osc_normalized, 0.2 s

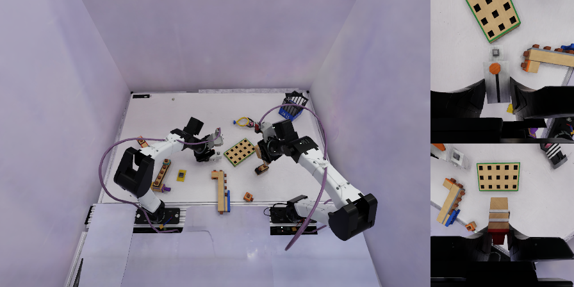R 232 -185 154, 43 37 -83, 60 -80 -5, 31. L 279 82 70, 10 -60 -80, -99 -17 0, 50. Camera -178 27 953, 51 1 -86, 0 -100 -2

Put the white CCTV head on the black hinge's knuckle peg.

[0.104, -0.040, -0.055, 0.072, -0.013, 0.071, 1.00, -0.024, -0.159, 0.051, 0.028, 0.003, 0.065, 0.79]
